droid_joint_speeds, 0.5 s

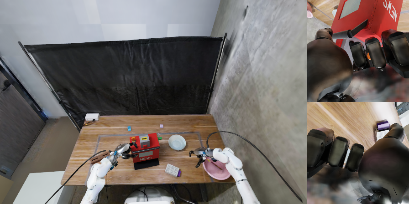R joints -94 -71 42 -109 -3 26 52, 384 -367 199, -26 30 -92, -96 -18 21, 85, tips -8 -110 247, -8 -211 247, 13 -140 144, 30 -147 140, 45 -146 122. L joints 72 35 -9 -149 17 22 -44, 434 84 307, 7 -73 -68, 100 8 2, 44, tips -43 132 240, -44 186 241, -17 145 148, 0 151 137, 18 158 128. Camera -85 -9 1340, 71 -4 -71, -5 -100 1

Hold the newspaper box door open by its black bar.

[0.00, 0.00, 0.00, 0.00, 0.00, 0.00, 0.00, 0.08, 0.000, 0.000, 0.000, 0.000, 0.000, 0.000, 0.000, 0.000, 0.000, 0.000, 0.000, 0.000, 0.000, 0.000, 0.000, 0.00, 0.00, 0.02, 0.00, 0.01, 0.00, 0.01, 0.58, 0.000, 0.000, 0.000, 0.000, 0.000, 0.000, 0.000, 0.000, 0.000, 0.000, 0.000, 0.000, 0.000, 0.000, 0.000]
